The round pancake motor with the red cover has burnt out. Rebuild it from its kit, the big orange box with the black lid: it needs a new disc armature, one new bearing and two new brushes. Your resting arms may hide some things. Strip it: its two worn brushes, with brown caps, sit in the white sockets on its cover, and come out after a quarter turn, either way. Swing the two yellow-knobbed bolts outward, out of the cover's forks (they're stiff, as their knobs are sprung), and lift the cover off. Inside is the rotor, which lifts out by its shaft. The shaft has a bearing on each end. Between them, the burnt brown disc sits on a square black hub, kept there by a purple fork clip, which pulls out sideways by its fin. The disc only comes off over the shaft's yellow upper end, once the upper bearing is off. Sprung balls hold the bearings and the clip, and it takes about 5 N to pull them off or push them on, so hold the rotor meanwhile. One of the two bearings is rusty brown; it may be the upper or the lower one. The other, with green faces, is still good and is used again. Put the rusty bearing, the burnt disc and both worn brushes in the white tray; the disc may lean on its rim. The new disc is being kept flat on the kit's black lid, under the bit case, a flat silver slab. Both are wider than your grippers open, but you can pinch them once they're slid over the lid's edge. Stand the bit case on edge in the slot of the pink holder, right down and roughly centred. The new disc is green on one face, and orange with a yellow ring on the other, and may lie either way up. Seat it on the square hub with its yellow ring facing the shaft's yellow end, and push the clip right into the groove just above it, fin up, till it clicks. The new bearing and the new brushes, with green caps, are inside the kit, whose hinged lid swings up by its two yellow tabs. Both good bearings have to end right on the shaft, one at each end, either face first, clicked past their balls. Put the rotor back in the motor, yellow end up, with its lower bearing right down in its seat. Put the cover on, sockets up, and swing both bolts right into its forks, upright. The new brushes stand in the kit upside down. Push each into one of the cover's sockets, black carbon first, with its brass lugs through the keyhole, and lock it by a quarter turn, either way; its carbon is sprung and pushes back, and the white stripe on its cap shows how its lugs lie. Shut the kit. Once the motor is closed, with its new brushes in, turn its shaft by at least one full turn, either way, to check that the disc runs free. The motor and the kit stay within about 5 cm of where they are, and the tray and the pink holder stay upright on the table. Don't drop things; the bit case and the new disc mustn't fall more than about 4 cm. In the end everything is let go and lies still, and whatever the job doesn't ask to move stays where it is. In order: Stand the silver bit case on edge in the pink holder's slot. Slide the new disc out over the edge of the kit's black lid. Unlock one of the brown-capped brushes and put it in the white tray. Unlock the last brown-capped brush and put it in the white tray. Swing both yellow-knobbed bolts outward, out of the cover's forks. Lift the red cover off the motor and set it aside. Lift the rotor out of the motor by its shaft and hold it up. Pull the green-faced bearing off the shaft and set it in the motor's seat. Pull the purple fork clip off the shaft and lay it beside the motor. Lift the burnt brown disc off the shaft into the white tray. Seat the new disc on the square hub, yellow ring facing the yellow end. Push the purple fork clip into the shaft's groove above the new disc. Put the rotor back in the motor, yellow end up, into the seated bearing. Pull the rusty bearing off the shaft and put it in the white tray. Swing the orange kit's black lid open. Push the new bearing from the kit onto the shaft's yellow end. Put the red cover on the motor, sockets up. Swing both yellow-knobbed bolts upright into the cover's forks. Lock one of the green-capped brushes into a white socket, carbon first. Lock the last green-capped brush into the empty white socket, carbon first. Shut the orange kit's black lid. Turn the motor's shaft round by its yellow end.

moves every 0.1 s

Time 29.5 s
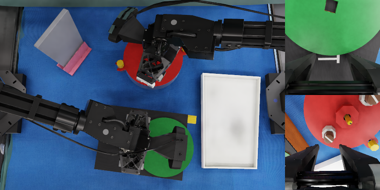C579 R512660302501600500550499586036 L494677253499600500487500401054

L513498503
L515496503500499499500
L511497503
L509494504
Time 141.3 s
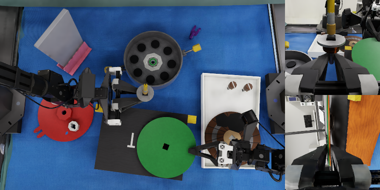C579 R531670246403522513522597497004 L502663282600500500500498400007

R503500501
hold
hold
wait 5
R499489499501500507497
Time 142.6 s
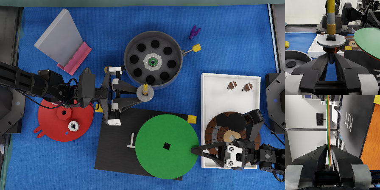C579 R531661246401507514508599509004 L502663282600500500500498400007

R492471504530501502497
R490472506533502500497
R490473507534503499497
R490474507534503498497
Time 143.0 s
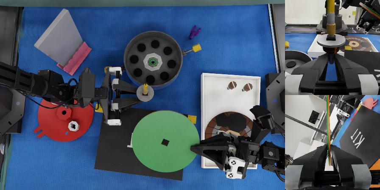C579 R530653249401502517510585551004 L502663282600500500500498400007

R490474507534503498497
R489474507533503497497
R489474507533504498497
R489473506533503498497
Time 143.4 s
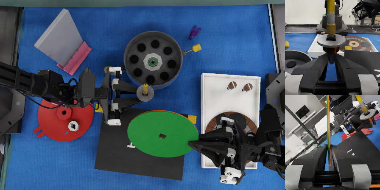C579 R527646252402498520516554583004 L502663282600500500500498400007

R489472505534503498497
R489470504533503498497
R490469503533503498497
R490468502533502498497
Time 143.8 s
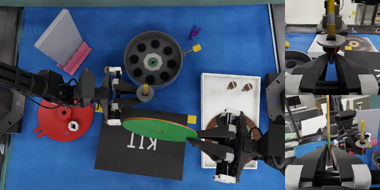C579 R525637255402494521521510597004 L502663282600500500500498400007

R490467502533502498497
R490466503533502499497
R491467503533502499497
R491470504532503498497
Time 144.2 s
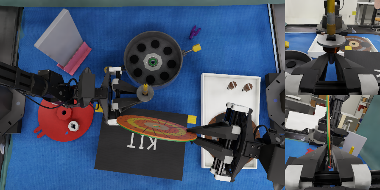C579 R524628258403489520522465591004 L502663282600500500500498400007

R491472506532504497497
R491476510532505497497
R491479513532505496497
R491487518532506495497
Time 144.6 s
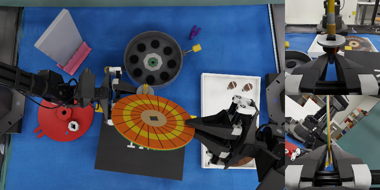C579 R522622262403488520523427565004 L502663282600500500500498400007

R490493520531507493497
R491502524531508491497
R491507528530509490497
R492515532530509487497
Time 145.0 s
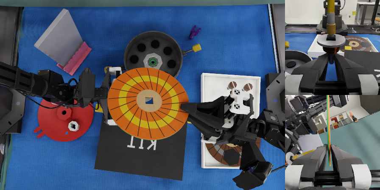C579 R520622271404491525516405528004 L502663282600500500500498400007

R493521534530509485497
R494527527522507488497
R496531519514505492497
R496522509507503497497
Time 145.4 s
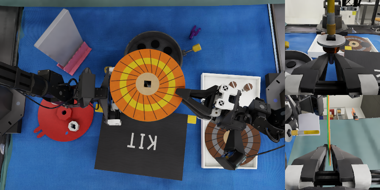C579 R520631280405497531504400501004 L502663282600500500500498400007

R497513504
R497504502
R497502502
R497501501
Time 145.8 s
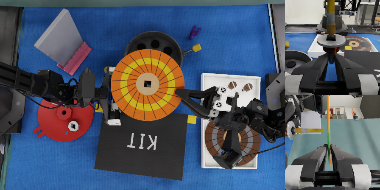C579 R520632280405496532504400499004 L502663282600500500500498400007

R497501501
R497502501
R497502501
R497500501
R498499501
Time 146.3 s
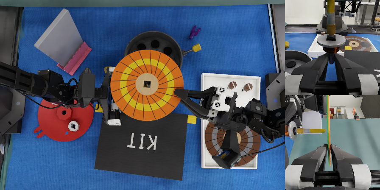C579 R519633280405497532503400499004 L502663282600500500500498400007

R498497501
R498498501
R498498500
R499497499
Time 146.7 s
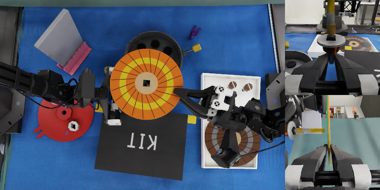C579 R519633280405496532504400500004 L502663282600500500500498400007

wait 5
R500502499
R500504499499499500497
R500506500
R500508500
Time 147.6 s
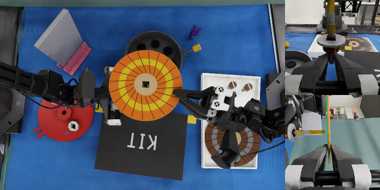C579 R519633280405496531505400501004 L502663282600500500500498400007

R501509501
R502512502
R502513502
R503513503
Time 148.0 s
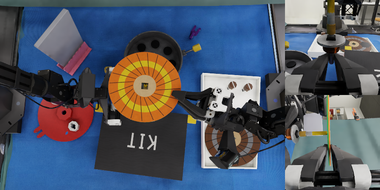C579 R518635280405495531505400501004 L502663282600500500500498400007

R503513502501499499497
R503514503
R503513502
R503513502
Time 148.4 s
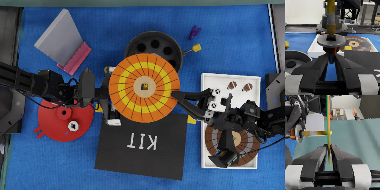C579 R518638280405495530506400501004 L502663282600500500500498400007

R503513502
R503512502
R503513502
R503514503
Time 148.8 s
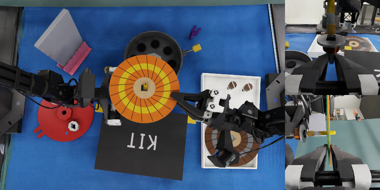C579 R518640280405495530506400501004 L502663282600500500500498400007

R503513502
R504514502
R504513502501499499497
R504513503
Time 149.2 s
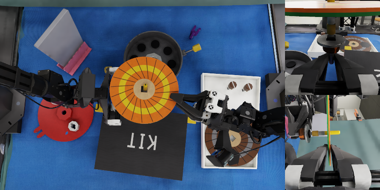C579 R518643280405494530506400501004 L502663282600500500500498400007

R504513503
R504514502
R504513502
R504509502
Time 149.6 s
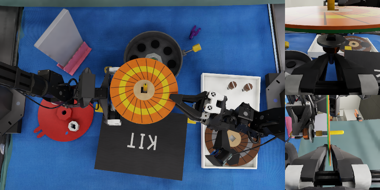C579 R518645280405494529507400501004 L502663282600500500500498400007

R504507502
R504508503
R504507502
R504508502
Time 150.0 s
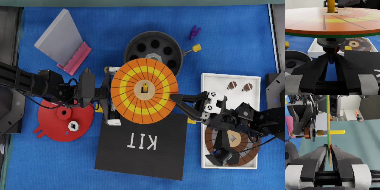C579 R518646280405494529506400501004 L502663282600500500500498400007

R503505501
R502503501
hold
hold
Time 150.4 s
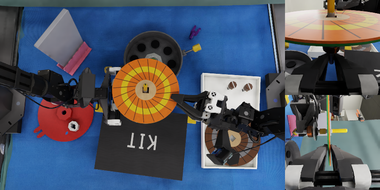C579 R519647280405495529505400501004 L502663282600500500500498400007

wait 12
R500502500
R500504500
R499506499
R499510499
R500508500
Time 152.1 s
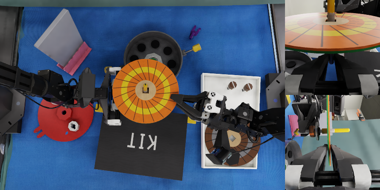C579 R519648281405495530505400501004 L502663282600500500500498400007

R500509499
R500510499
R500509499
R500508499
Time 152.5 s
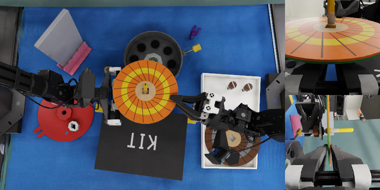C579 R518651281405495530505400501004 L502663282600500500500498400007

R500509499
R500508499
R500509499
R500510500
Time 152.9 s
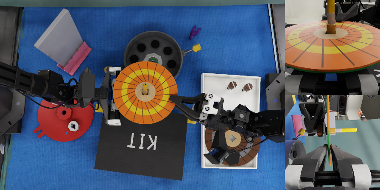C579 R518653281405495530505400501004 L502663282600500500500498400007

R500508499
R500505499
R501504499
R501503499
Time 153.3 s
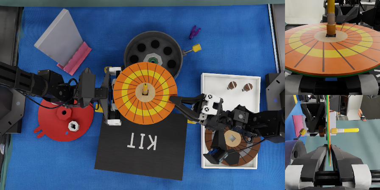C579 R518654280405495530506400501004 L502663282600500500500498400007

R500504500
R500504499
R500503499
R500502499
hold
R500500500
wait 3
R500500499500500500523
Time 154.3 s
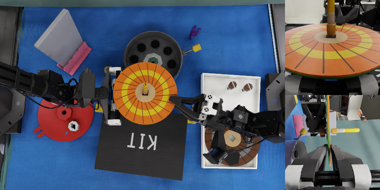C579 R518654281405495530505400501007 L502663283600500500500498400007

R500500500500500500523
R500499499500499501516
R500499499
hold
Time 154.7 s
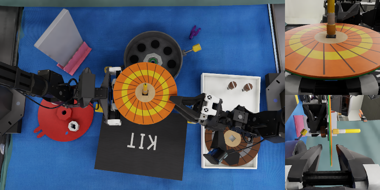C579 R518654280404495529505400501025 L502663283600500500500498400007

hold
hold
R512498497
R523497494499501501500
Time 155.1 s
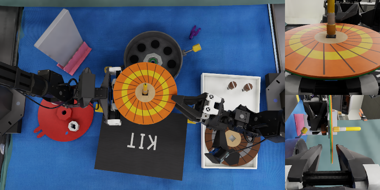C579 R521655281405496530505400500025 L502663283600500500500498400007

R527496495494501502500
R525497498489502502500
R520500512480505502500
R516502520473508502500
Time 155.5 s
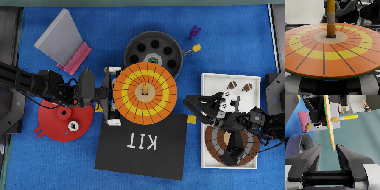C579 R529655281406499533507402518025 L502663283600500500500498400007

R512505526469510502500
R510508529467511502500
R508510532466512502500
R507511532466512501500
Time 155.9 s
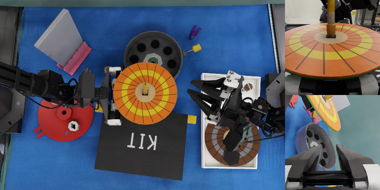C579 R532658290411512543515418555025 L502663283600500500500498400007

R504512532466512502500
R501511531466512503500
R499511531467512503500
R497510530467512503500
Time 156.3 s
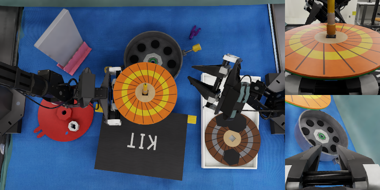C579 R534664301417529548528448581025 L502663283600500500500498400007

R495508531467512503500
R494506531467512503500
R494505531468512503500
R494503530468512503500
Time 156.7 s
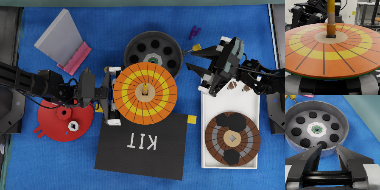C579 R534668311424547545544487589025 L502663283600500500500498400007

R495503529469513502500
R496501529470513501500
R498502527470515499500
R500503527471516497500
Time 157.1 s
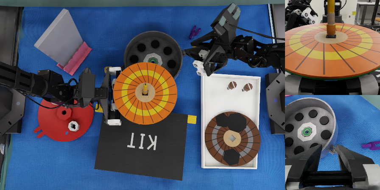C579 R534671320432564537561521576025 L502663283600500500500498400007

R502503524472518496500
R502503523473519495500
R503502522474522493500
R504503522477522489500
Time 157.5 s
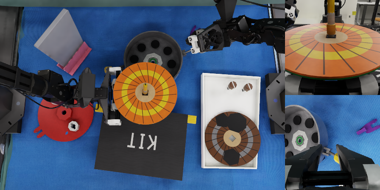C579 R536673326445579527580541543025 L502663283600500500500498400007

R505502522481521488500
R505502521481522488500
R503502519482524488500
R502502518483525487500
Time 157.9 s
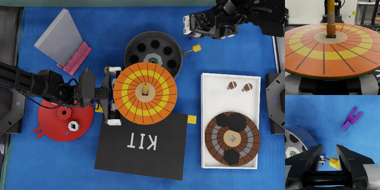C579 R538675332466592518594534505025 L502663283600500500500498400007

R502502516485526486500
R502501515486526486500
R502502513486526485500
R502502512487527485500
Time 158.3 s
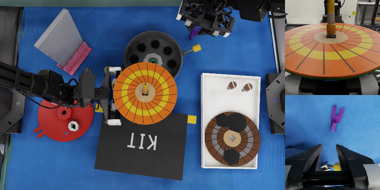C579 R539677335488599507593513465025 L502663283600500500500498400007

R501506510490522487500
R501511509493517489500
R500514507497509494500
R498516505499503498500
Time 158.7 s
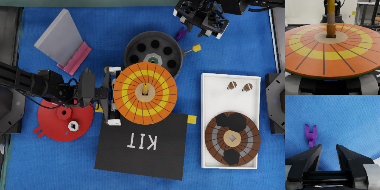C579 R539683337501600499585498447025 L502663283600500500500498400007

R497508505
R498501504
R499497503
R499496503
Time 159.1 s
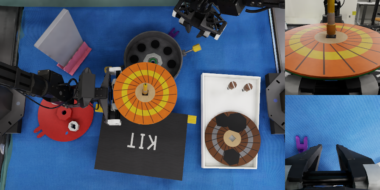C579 R539685338501600499585499447025 L502663283600500500500498400007

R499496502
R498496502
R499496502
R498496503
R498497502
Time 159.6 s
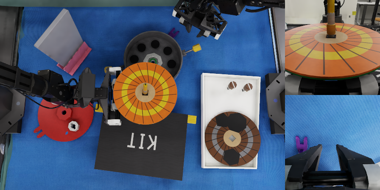C579 R539685338501600499584498446025 L502663283600500500500498400007

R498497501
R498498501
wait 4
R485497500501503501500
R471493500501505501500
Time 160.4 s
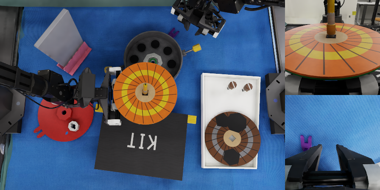C579 R536683339500600500583500445025 L502663283600500500500498400007

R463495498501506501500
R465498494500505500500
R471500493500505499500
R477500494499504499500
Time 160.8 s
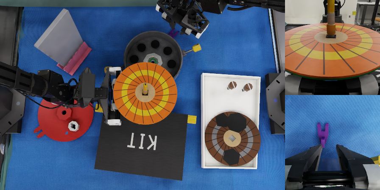C579 R525682339499600500579501439025 L502663283600500500500498400007

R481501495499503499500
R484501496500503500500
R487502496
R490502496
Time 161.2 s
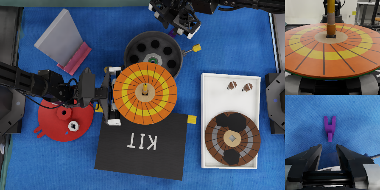C579 R520681339498600501577502436025 L502663283600500500500498400007

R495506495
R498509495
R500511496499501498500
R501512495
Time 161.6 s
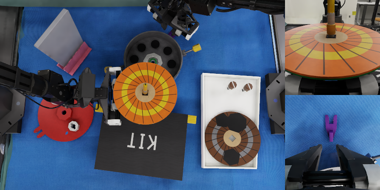C579 R519683338499600500577501436025 L502663283600500500500498400007

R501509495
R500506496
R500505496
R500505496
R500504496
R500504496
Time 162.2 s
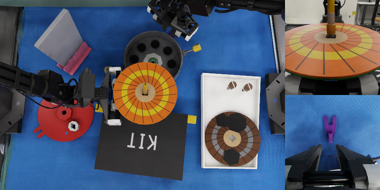C579 R519684338499600500577500436025 L502663283600500500500498400007

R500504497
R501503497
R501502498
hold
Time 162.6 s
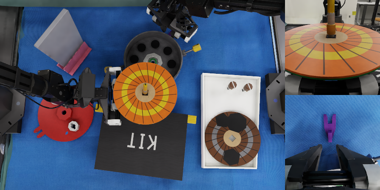C579 R519684337500600500577500436025 L502663283600500500500498400007

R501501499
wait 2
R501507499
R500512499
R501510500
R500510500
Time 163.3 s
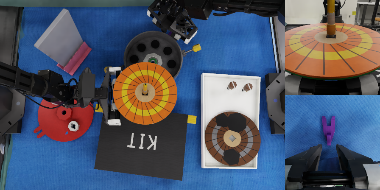C579 R519687337500600500577500436025 L502663283600500500500498400007

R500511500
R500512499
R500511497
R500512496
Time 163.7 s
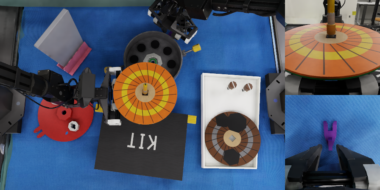C579 R520690339500600501577500436025 L502663283600500500500498400007

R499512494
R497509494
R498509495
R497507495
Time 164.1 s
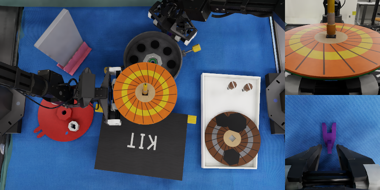C579 R520692339500600501576500436026 L502663283600500500500498400007

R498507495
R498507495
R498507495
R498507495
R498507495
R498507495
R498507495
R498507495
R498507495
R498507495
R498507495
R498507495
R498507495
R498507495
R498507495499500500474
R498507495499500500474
